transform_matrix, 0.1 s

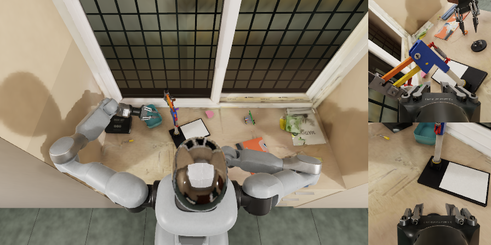R 349 -34 122, 45 43 -78, 72 -70 3, 48. L 528 203 240, 15 -85 -50, -76 23 -61, 22. Camera -151 26 1309, 50 2 -86, 0 -100 -2
right matrix: 0.530 0.717 0.452 0.349 0.576 -0.696 0.429 -0.034 0.622 0.033 -0.782 0.122; gripper: 0.048
left matrix: -0.636 -0.757 0.150 0.528 -0.472 0.228 -0.852 0.203 0.611 -0.613 -0.502 0.240; gripper: 0.022

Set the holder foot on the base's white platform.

right matrix: 0.517 0.787 0.336 0.331 0.663 -0.617 0.425 -0.058 0.542 0.003 -0.841 0.117
left matrix: -0.637 -0.756 0.150 0.528 -0.472 0.229 -0.851 0.203 0.609 -0.613 -0.503 0.240
